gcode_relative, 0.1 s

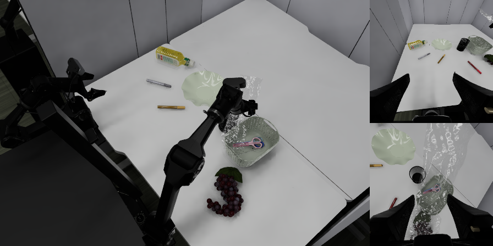R 480 -124 267, 46 16 -87, 70 -67 24, 74. L 96 309 257, 85 -2 -53, 0 -100 2, 100. Camera -105 -611 1259, 32 46 -83, 82 -57 0

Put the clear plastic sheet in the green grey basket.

T1 G91 G1 X10.8 Y-2.7 Z-0.8 A1.3 B-0.5 C-2.3 S73.7
